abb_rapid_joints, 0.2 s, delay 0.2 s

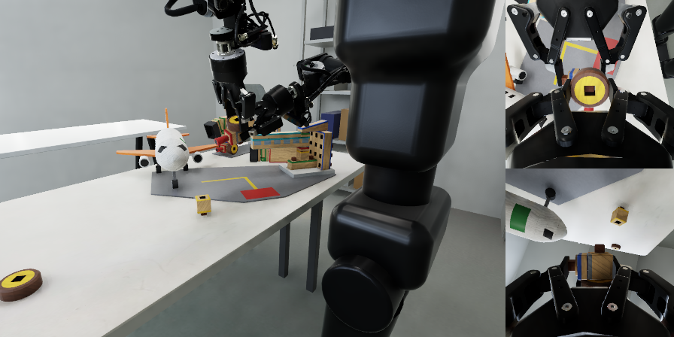R joints 57 -19 7 97 47 -15 4, 349 79 177, 34 80 -49, -94 23 -27, 59. L joints -121 25 48 -105 104 -9 -15, 331 94 202, 17 -36 -92, -94 22 -27, 52. Camera -131 587 296, 62 -73 -29, -77 -64 0
T_ROB_R: MoveAbsJ [56.9,-19.4,7.2,96.6,47.2,-15.1,3.7], vmax, fine, tool0;
T_ROB_R: g_MoveTo 59.1;
T_ROB_L: MoveAbsJ [-120.6,25.5,48.0,-104.8,103.6,-8.7,-14.7], vmax, fine, tool0;
T_ROB_L: g_MoveTo 51.9;

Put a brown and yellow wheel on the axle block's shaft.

T_ROB_R: MoveAbsJ [58.6,-18.7,8.1,98.2,49.2,-19.9,4.5], vmax, fine, tool0;
T_ROB_R: g_MoveTo 18.9;
T_ROB_L: MoveAbsJ [-120.0,24.7,47.9,-104.6,103.8,-8.7,-14.3], vmax, fine, tool0;
T_ROB_L: g_MoveTo 11.6;
